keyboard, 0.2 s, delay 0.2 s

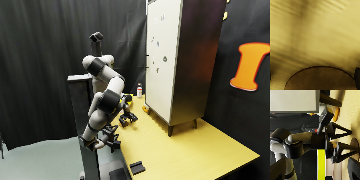R -117 542 710, 59 0 81, 0 100 0, 66. L -65 659 959, 1 100 2, -68 2 -73, 90. Camera 672, 0 34 94, 100 0 0

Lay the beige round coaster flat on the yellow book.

L> a8 f2 s2
